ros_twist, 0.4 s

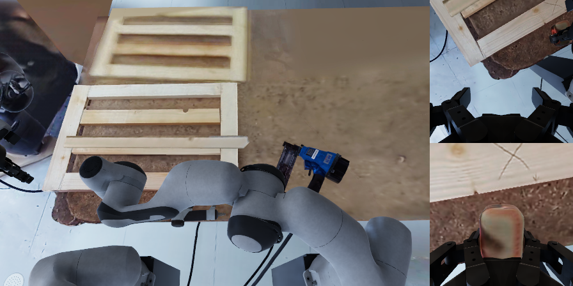R 256 379 45, -3 0 -100, -18 -98 1, 49. L 273 619 317, 0 0 -100, -50 -86 0, 85. Camera -43 25 1069, 47 1 -88, -1 -100 -2

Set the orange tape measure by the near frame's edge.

right_twist: {linear: {x: 0.000, y: 0.000, z: -0.033}, angular: {x: -0.02, y: 0.00, z: 0.00}}
right_gripper: {position: 0.009}
left_twist: {linear: {x: 0.000, y: 0.000, z: 0.000}, angular: {x: 0.00, y: 0.00, z: 0.00}}
left_gripper: {position: 0.085}
